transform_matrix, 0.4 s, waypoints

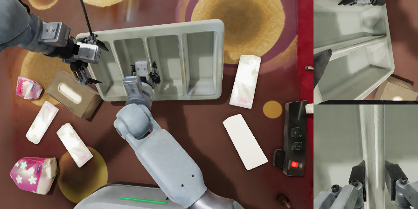R 518 -9 175, 75 0 -66, 1 -100 1, 21. L 466 102 326, -6 -24 -97, -99 16 2, 101. Camera 294 -199 901, 9 23 -97, 2 -97 -23
right matrix: 0.663 0.008 0.749 0.518 0.011 -1.000 0.000 -0.009 0.749 0.008 -0.663 0.175; gripper: 0.021
left matrix: -0.154 -0.986 -0.061 0.466 -0.958 0.164 -0.237 0.102 0.243 0.022 -0.970 0.326; gripper: 0.101

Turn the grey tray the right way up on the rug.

right matrix: 0.902 0.003 0.432 0.493 0.003 -1.000 0.000 -0.008 0.432 0.001 -0.902 0.157; gripper: 0.000
left matrix: -0.325 -0.945 -0.020 0.378 -0.933 0.324 -0.153 0.163 0.152 -0.031 -0.988 0.272
